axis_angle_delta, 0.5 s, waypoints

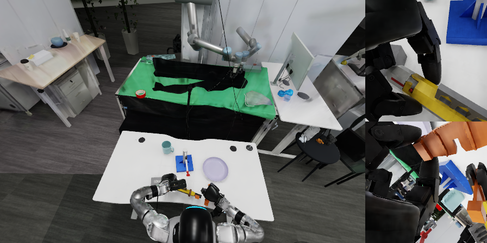R 255 -126 88, 53 -9 -85, 27 96 7, 23, tips -9 70 130, -8 102 128, -48 45 62. L 270 98 83, -27 -29 -92, -96 19 23, 27, tips 5 -72 131, 6 -103 130, -40 -46 63. Camera -86 56 1163, 66 2 -75, 5 -100 2

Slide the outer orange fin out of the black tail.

right position: 0.1 -7.0 -0.2; rotation: 0.49 0.48 -0.72 15.8; gripper: 0.0; thumb: 0.0 0.0 0.0; index: 0.0 0.0 0.0
left position: 0.0 0.0 0.0; rotation: -0.38 0.47 -0.79 0.1; gripper: 0.0; thumb: 0.0 0.0 0.0; index: 0.0 0.0 0.0
